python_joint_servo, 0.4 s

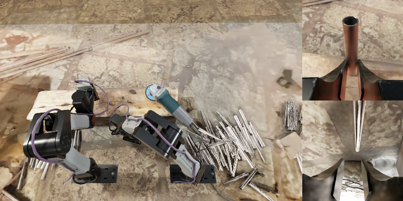R joints 57 126 67 -35 1 -17, 178 20 -75, -2 -5 -100, 96 -27 -1, 31. L joints 7 103 29 60 -3 1, 429 292 74, 96 17 -24, 16 -99 -3, 18. Camera 11 -44 808, 42 1 -91, 0 -100 -1
right.servo_j([0.992, 2.191, 1.172, -0.606, 0.009, -0.304])
right.gripper.move(0.031)
left.servo_j([0.119, 1.799, 0.510, 1.045, -0.048, 0.014])
left.gripper.move(0.018)

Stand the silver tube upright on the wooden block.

right.servo_j([0.987, 2.194, 1.167, -0.610, 0.017, -0.301])
right.gripper.move(0.032)
left.servo_j([0.124, 1.816, 0.486, 1.117, -0.019, 0.018])
left.gripper.move(0.000)
